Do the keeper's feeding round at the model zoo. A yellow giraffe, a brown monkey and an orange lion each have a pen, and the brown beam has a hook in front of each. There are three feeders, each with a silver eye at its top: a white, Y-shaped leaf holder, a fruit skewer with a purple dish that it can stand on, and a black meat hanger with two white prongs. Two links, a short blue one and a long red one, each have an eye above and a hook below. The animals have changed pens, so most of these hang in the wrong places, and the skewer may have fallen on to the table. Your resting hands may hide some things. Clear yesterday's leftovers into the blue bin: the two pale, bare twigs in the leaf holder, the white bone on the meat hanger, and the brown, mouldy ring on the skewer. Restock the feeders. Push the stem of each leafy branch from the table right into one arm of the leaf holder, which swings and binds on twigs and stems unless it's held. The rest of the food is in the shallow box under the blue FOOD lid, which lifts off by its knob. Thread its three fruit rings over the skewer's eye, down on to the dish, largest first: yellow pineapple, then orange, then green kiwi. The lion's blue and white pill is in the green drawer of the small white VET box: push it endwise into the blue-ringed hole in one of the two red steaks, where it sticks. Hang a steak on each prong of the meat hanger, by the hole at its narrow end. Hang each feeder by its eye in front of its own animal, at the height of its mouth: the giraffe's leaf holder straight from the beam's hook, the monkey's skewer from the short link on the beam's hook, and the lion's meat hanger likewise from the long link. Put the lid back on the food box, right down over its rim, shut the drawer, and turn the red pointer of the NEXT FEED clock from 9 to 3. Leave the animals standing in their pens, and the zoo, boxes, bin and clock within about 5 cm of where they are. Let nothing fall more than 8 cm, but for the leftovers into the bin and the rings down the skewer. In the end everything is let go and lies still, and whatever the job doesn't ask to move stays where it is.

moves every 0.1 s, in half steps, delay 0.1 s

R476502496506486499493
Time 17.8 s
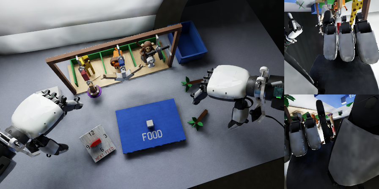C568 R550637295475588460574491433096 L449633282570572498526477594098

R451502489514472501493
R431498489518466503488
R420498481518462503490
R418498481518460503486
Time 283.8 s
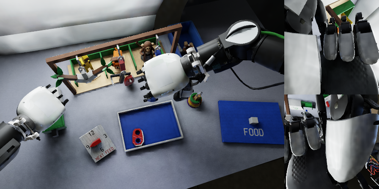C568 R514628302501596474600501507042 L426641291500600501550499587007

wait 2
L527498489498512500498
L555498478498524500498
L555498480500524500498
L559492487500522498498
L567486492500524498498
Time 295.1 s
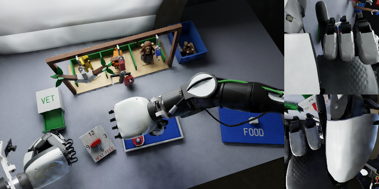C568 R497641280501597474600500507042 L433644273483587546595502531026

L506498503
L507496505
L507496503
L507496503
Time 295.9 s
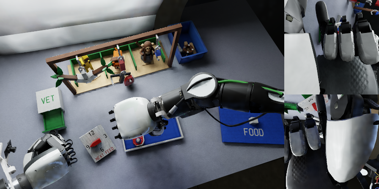C568 R497641280501597474600500507042 L433644273483587547595501531026

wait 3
R498506498500496500500
R497510495500494500500
R497514493500494500500
R497516495500494500500
R497516495498494498500
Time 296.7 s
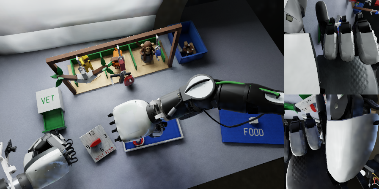C568 R496643279502597475599501511042 L433644274483587547595501531026

R498512498
R496510499500494500500
R496512497500494500500
R497516495500494500500
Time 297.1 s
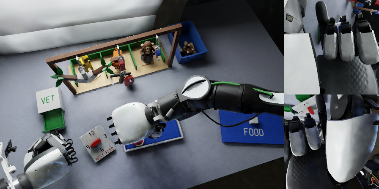C568 R496645278504597475599500515042 L433644274483587547595501531026

R497516495500494500500
R497514495498494500500
R498514500
R498514502
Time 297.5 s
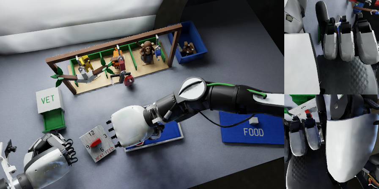C568 R495647277504597475598501519042 L433644274483587547595501531026

R500516502
R500514500
R502514500
R507510503
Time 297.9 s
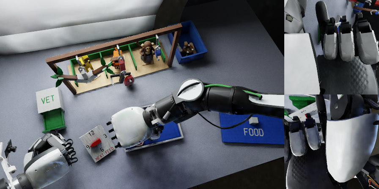C568 R495650277504597475598501519042 L433644274483587547595501531026

R511508506
R509506506
R505504505
R500502502
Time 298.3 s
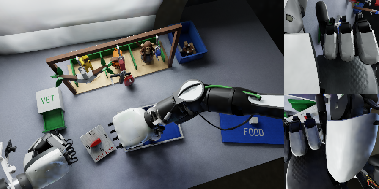C568 R496651277504597474598501519042 L433644274483587547595501531026

R494502501
R496506501
R498508502
R500510502
R500510502
